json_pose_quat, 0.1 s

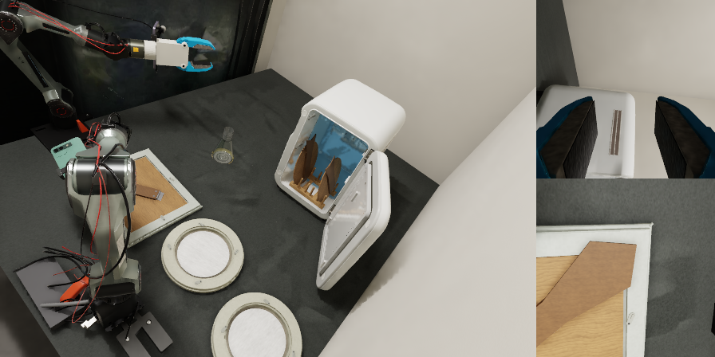R 22 -59 34, -11 14 -98, -23 96 17, 23. L 460 253 322, 97 -23 2, 1 12 99, 49. Camera -44 -707 863, 52 50 -69, 83 -50 27
{"right": {"position": [0.022, -0.059, 0.034], "rotation": [0.048, 0.122, -0.988, -0.079], "gripper": 0.023}, "left": {"position": [0.460, 0.253, 0.322], "rotation": [0.586, 0.522, 0.467, 0.408], "gripper": 0.049}}

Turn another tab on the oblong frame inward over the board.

{"right": {"position": [0.032, -0.057, 0.032], "rotation": [0.040, 0.125, -0.989, -0.073]}, "left": {"rotation": [0.586, 0.521, 0.467, 0.408], "gripper": 0.050}}
